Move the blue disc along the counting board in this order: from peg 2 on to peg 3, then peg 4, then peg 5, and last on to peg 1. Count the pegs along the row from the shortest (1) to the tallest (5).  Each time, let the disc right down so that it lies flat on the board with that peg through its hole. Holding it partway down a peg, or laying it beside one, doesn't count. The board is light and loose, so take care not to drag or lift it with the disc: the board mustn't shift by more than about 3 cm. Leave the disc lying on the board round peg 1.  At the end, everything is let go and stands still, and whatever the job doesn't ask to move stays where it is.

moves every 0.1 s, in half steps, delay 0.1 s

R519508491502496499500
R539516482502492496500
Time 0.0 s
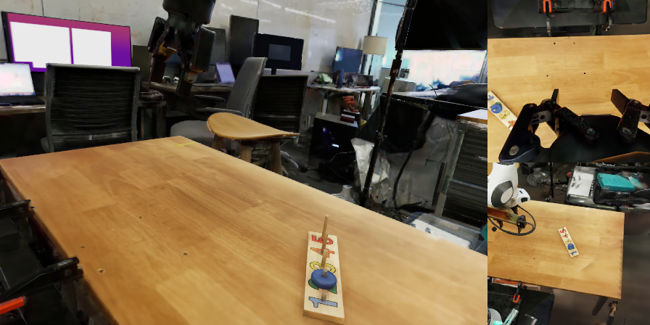C519 R469520388477597495436488576084e395407326

R562526470504486495500
R584532459502480493500
R585532460502480493500
R592532460501480492500
R596532462503478490500
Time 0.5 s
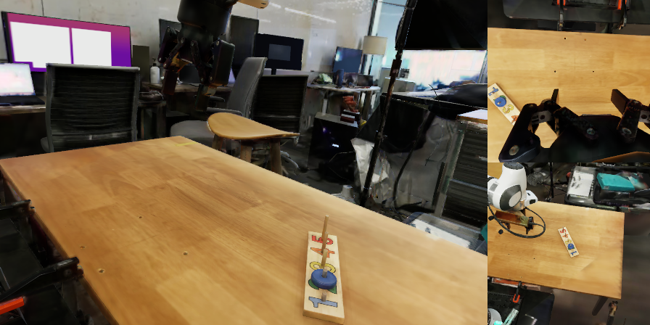C519 R477525382479598496430488571084e399407328

R596532462503478490500
R599534460503478490500
R601536459501478492500
R598536458501478492500
R601538459501476492500
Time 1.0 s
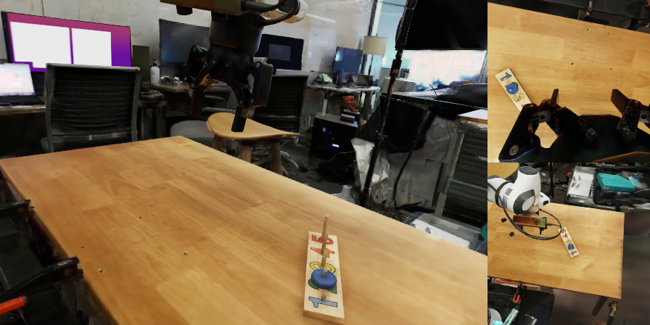C519 R491531376484599496422489562084e407409332

R603540457502476489500
R599538460503478490500
R598540458503478490500
R599542460503476490500
R596542465504478492500
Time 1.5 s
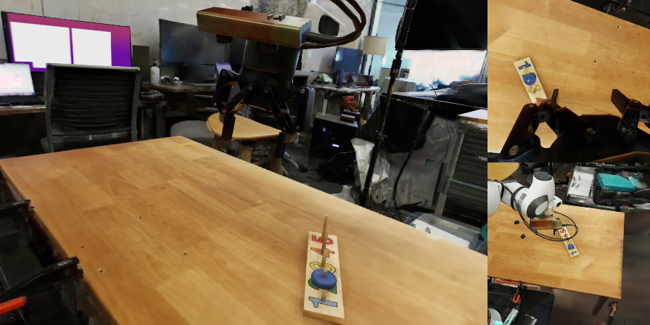C519 R506538368489599496414493551084e416412336

R595546468504478492500
R595548468507478492500
R594548469507480492500
R594554469507480492500
R590554471506480491500
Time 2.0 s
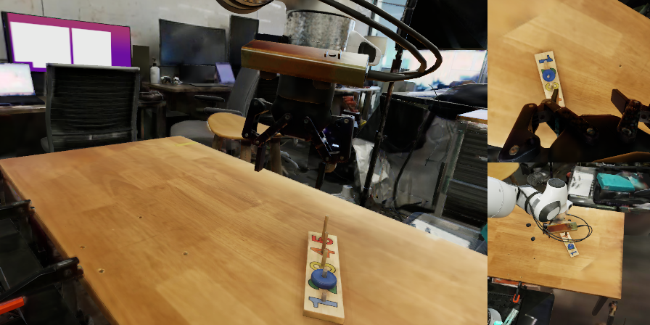C519 R520546360493600496408495540084e426417340

R584552476506480491500
R570542484505484494500
R557538490506488495500
R549534496506490495500
R543530498506490495500
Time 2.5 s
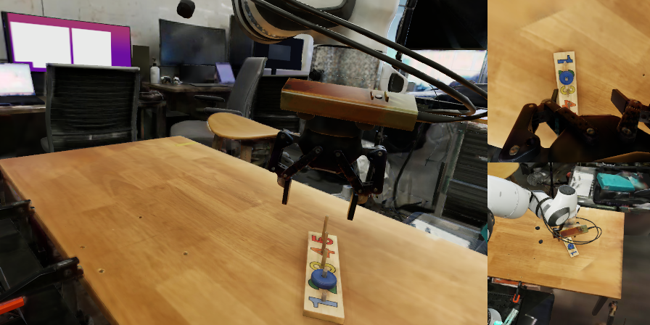C519 R530555355496600497405497531084e435423342

R539528499505490494500
R534522500505492494500
R530518500506494495500
R527516503506494495500
R524516502506494495500
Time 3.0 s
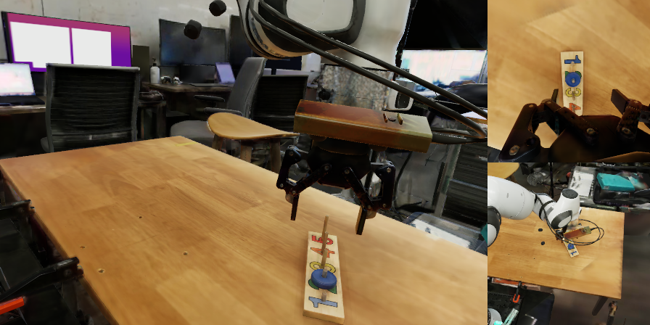C519 R533560354497600497404498526084e439426343

R524518502506494495500
R522516504506496495500
R521512505505496496500
R521506505505498496500
R521502505505498496500
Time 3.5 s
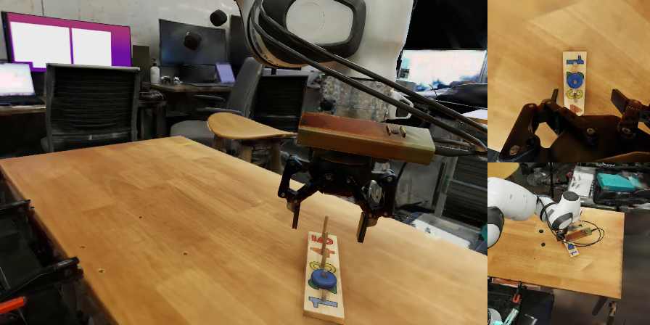C519 R534562354498600498403499524084e440427343

R518500504505498496500
R518500504505498496500
R514500502
R510500500
R506502501
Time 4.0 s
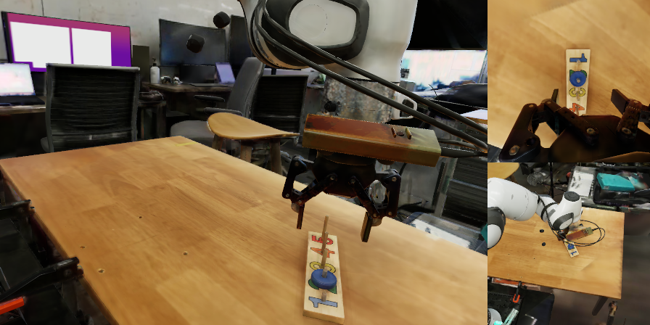C519 R536562354499600499403499524084e441428343

hold
hold
hold
hold
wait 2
R499514498500500500468
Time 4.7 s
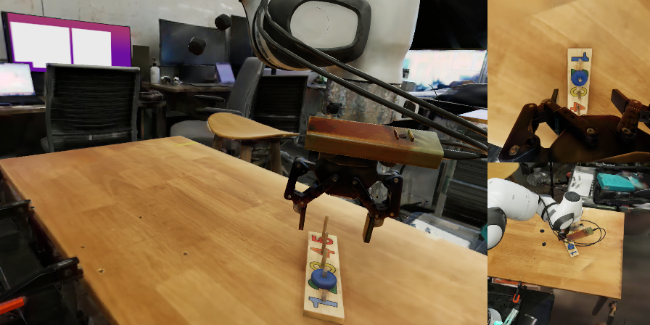C519 R536563354499600500403500523084e442428343

R496528498500500500468
R496550498500500500470
R496562498500500500479
R496556498500500500488
R498550497
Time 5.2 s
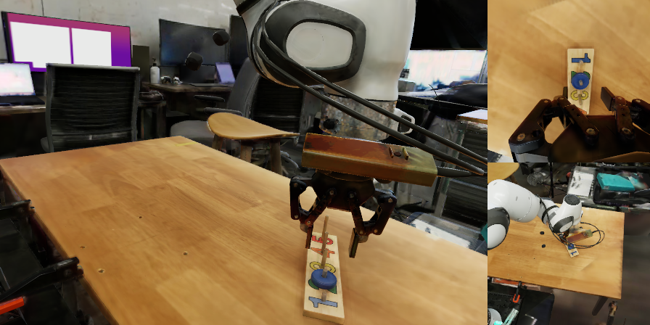C519 R536569354500600500403500524053e444431344

R499540498
R500534500
R503528500
R503524500
R503520500
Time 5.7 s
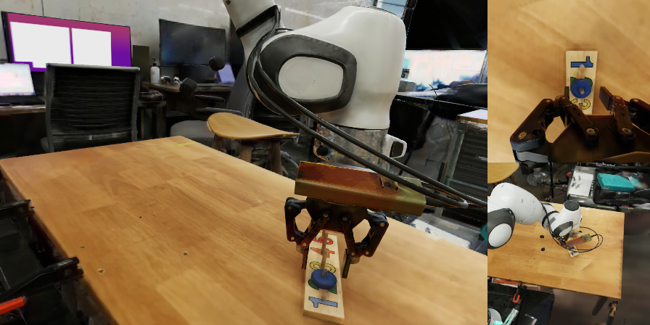C519 R535576354500600500403500524051e447434345

R503520500
R503518500
R503516500
R503514500
R503510500
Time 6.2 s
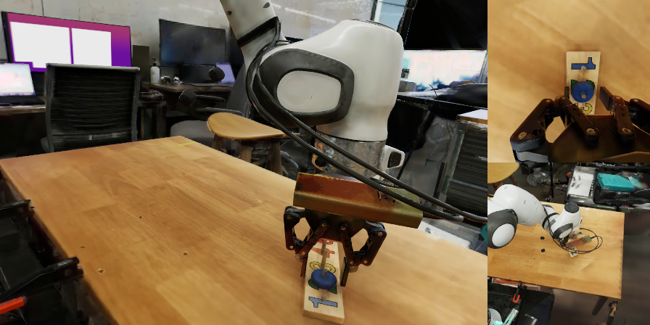C519 R535580354500600500403500524051e449436345

R503506500
hold
hold
hold
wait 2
R500500500500500500460
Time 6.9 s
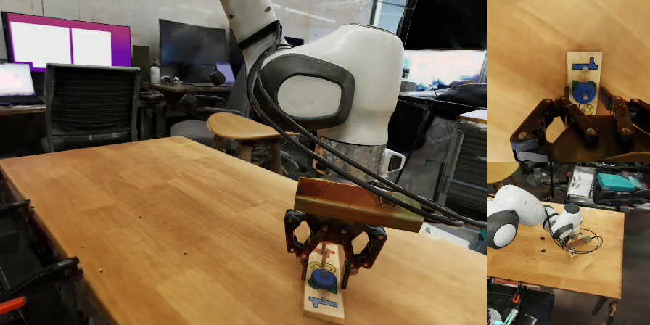C519 R536581354500600500403500524051e450437345

R500500500500500500460
R497502500500500503460
R494502499500500503460
R488502497499500506462
R482498496499500508462
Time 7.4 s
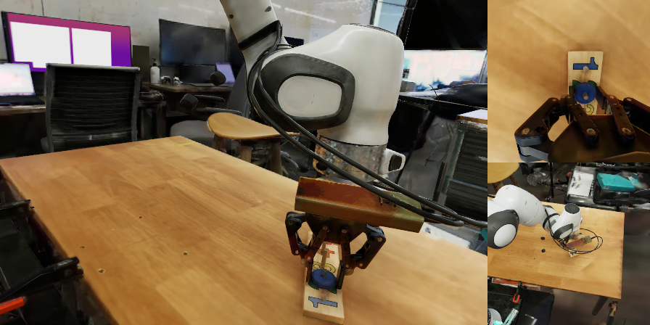C519 R536580354500600500403500524038e450437345

R482484496499500508462
R481470494499500508490
R482454496499500508490
R482438496499500508490
R488432504499500506490
R491430509
